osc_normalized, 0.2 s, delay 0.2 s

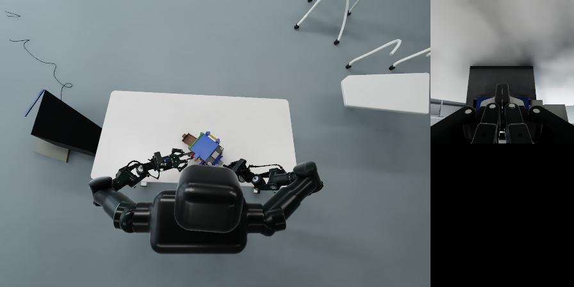R 274 -109 68, 44 56 -70, -79 61 0, 3. L 318 88 118, 37 -90 -24, -92 -39 1, 29. Camera 10 -45 1283, 31 0 -95, 2 -100 1

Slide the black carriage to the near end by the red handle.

[0.000, 0.000, 0.000, 0.000, 0.000, 0.000, 0.93, 0.018, 0.028, 0.002, 0.000, -0.001, 0.001, 0.34]
